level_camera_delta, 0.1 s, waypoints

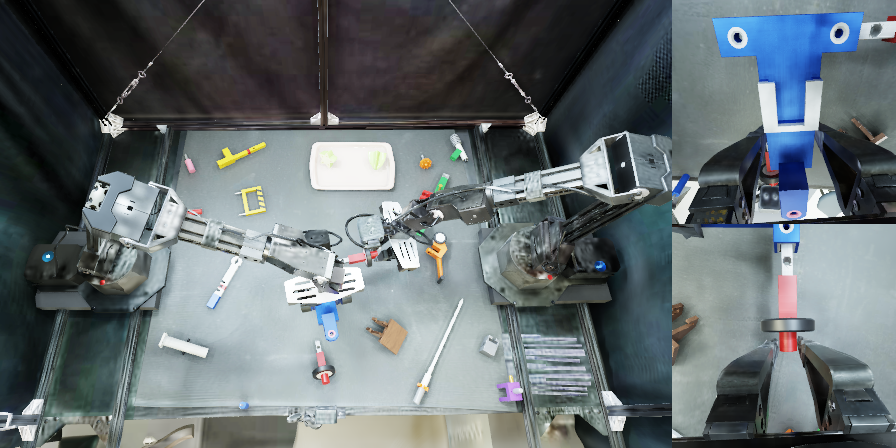R 105 889 331, -46 88 -10, -22 0 98, 16. L -9 892 219, 0 100 0, 98 0 20, 44. Camera 974, 1 91 42, 100 -2 0

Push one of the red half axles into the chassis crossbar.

R498499498500500502484 L501500500500501500456
